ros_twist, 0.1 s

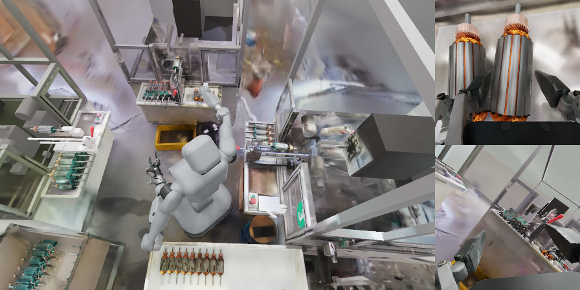R -467 -148 408, -94 31 12, 29 62 73, 88. L -780 576 311, -54 30 -79, 66 73 -17, 64. Camera 440 -235 1852, -39 32 -86, 63 78 0

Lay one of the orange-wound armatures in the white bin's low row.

right_twist: {linear: {x: 0.000, y: 0.000, z: 0.000}, angular: {x: 0.00, y: 0.00, z: 0.00}}
right_gripper: {position: 0.088}
left_twist: {linear: {x: 0.000, y: 0.000, z: 0.000}, angular: {x: 0.02, y: -0.02, z: 0.00}}
left_gripper: {position: 0.055}
